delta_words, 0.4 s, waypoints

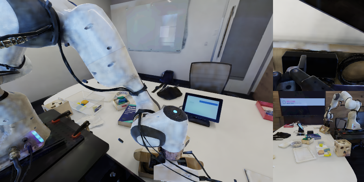R 118 551 267, 3 100 1, -99 3 15, 88. Camera 633, -1 46 89, 100 2 0

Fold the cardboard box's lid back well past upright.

R left 6 up 53 away 47 tipnear 1 cw 2 tipleft 2
